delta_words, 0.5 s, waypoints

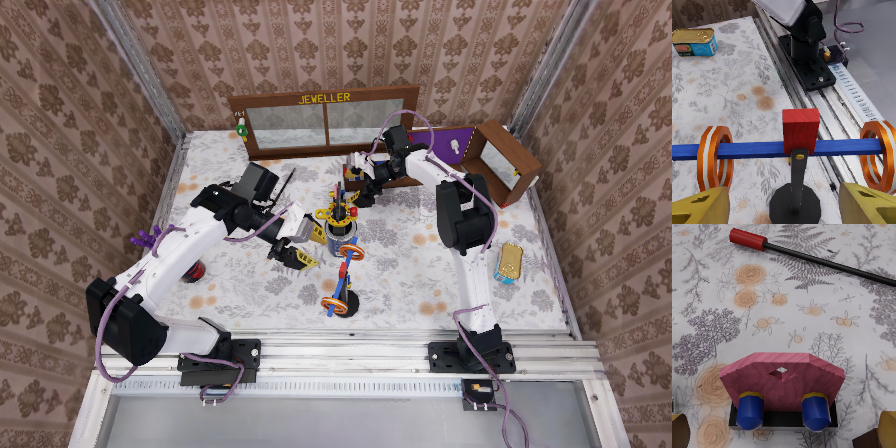R 5 849 616, -85 53 -2, -3 -1 100, 81. L -67 687 336, 84 47 -28, -32 0 -95, 46. Camera 947, -3 86 50, 100 4 0

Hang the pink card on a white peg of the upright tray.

R down 10 near 1 tipnear 1 tipright 1 open 1 L right 10 down 2 near 13 tipleft 2 open 1
